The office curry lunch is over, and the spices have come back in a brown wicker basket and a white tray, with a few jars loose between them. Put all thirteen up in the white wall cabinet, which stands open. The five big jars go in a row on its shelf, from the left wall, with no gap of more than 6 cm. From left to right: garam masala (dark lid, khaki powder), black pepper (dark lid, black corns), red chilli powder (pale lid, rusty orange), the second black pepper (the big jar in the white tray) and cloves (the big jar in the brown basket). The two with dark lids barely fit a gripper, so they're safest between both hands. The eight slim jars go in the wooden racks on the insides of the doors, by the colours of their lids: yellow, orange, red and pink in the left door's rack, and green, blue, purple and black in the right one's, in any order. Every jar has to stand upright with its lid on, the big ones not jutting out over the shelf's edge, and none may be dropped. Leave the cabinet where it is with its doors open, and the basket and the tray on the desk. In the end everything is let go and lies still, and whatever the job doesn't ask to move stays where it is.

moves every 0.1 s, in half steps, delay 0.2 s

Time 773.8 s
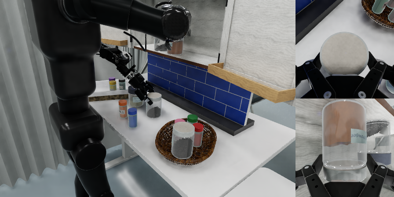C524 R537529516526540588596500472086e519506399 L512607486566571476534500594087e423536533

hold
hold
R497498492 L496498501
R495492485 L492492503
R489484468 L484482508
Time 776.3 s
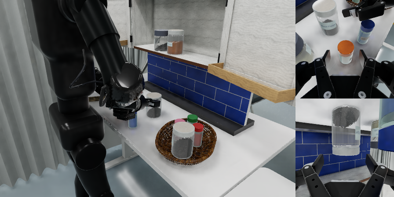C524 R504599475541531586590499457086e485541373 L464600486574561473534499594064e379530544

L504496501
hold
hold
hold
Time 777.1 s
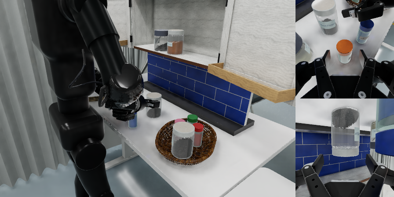C524 R504599475541530586590499457086e485542374 L464600485574561473534500594064e378531543

R510508524
R520512546 L508510497
R528518560e489528548 L517520494
R527514563e485528549 L529532492e511536475
R522514554 L537538490e515542470
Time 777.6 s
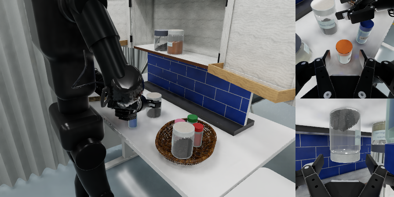C524 R507602482541531586590499457086e484545379 L465602485574561473534500594064e379533542

R518510540 L529540486
R515506531 L525532487
R511502520 L519518494
R507500515 L514508497
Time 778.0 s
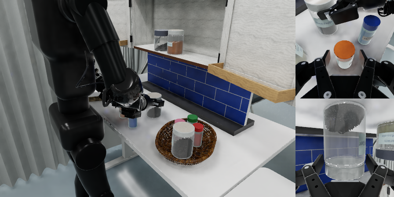C524 R511605490541531586590499457086e483548387 L471609483574561473534500594064e382539538

R505498509502500499460 L506504500499500498460
R504498505502500499460 L503502501499500498460
R503498501500500500460 L501502502500498500460
R503498501500500500460 L499502503500498500460
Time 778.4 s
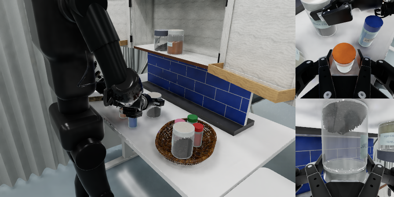C524 R511605492541530586590500457080e483549389 L473609482575560473534500594045e383540537

R504498501500502500460 L499502503500500500460
R504498501 L499502503500500500460
R503490501 L499494503
R501482502 L499486503
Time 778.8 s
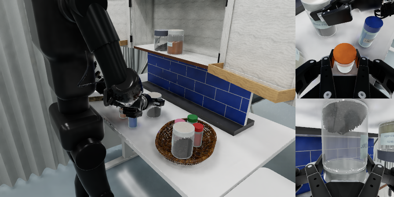C524 R512605492542530586590500456080e483548389 L472609482575560473534500594045e383540537

R502460499 L500460500
R503446497 L503442501
R503436497 L505430503
R503436497 L505430503e484488508
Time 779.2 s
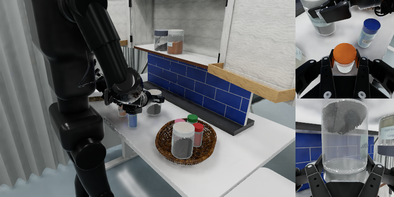C524 R511598492542530586590500456080e485547386 L472603482575561473534500594045e382539538

R501450497 L504446501e485494501
R501466497e492498482 L499466496
R503484497e487502487 L497484499
R499496496 L503492501
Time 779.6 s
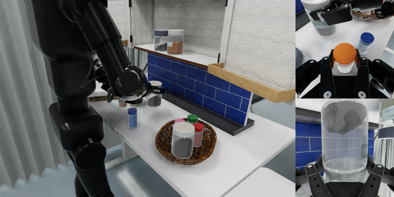C524 R512588492542530586590500456080e487545382 L472593482575561473534500594045e380537539

hold
hold
hold
hold
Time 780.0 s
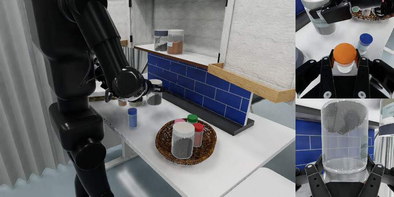C524 R512587492542530586590500456080e486545381 L472593482575561473534500594045e380536540

R502490499500498500490 L504488511
R503480497 L506480523
R506454494502494499490 L513456551
R510434492504492501490 L516438573502498499490
R517410488506492498490e521466461 L520418599503494497490
R516396484504490499490e523458456 L518410606501494497490
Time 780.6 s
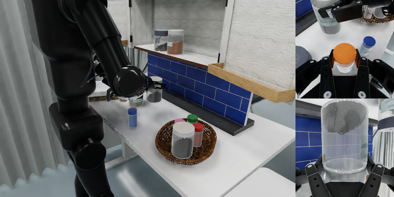C524 R512581491539530587591501459080e488542378 L474587489575561472533502594045e379531544

R515388482504490501490 L516404611504492499490
R519386481503490501490 L513402609506488498490
R524384484502490499490 L508400605504484499490
R525382485501492497490 L503400602504482499490
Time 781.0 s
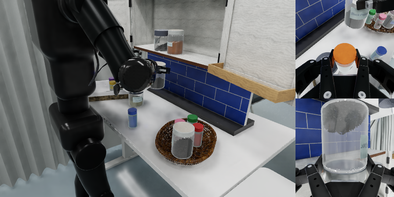C524 R515561488533528590594504465080e493534371 L477568509577560476528502596045e375514550

R532384487 L496398601504478501490
R537386490500498500490 L492398602503474501490
R547402497497502499490 L485400600504468499490
R556414504497504497490 L478402598504464499490
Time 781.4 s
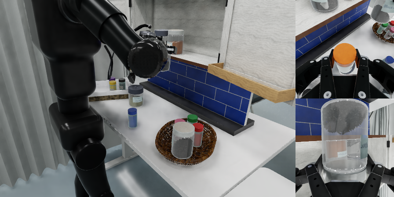C524 R521535485528528592595506469080e501521367 L477545530579560488512503599045e368495550

R572436514499510496490 L469410597504460501490
R585450522500514494490 L466414600504458501490
R590474531498516494490 L461428606506454500490
R595486538499518496490e535486556 L457440611506452500490
